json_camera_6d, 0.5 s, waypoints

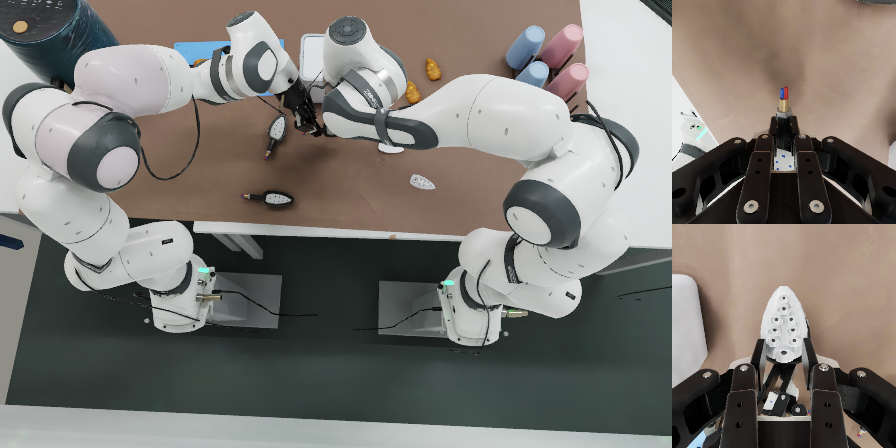R 8 -268 1112, -3 23 97, 5 97 -23, 32. L -52 -252 1168, 44 54 72, 6 -81 58, 15. Camera 1145, 0 -24 -97
{"right": {"position": [0.008, -0.268, 1.112], "rotation": [0.998, -0.041, 0.041, 0.049, 0.972, -0.230], "gripper": 0.032}, "left": {"position": [-0.052, -0.252, 1.168], "rotation": [-0.896, 0.209, 0.393, 0.063, -0.814, 0.578], "gripper": 0.015}}

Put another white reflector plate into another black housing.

{"right": {"position": [-0.008, -0.261, 1.133], "rotation": [0.998, -0.026, 0.060, 0.040, 0.969, -0.244], "gripper": 0.000}, "left": {"position": [-0.052, -0.252, 1.168], "rotation": [-0.895, 0.208, 0.393, 0.063, -0.815, 0.576], "gripper": 0.000}}
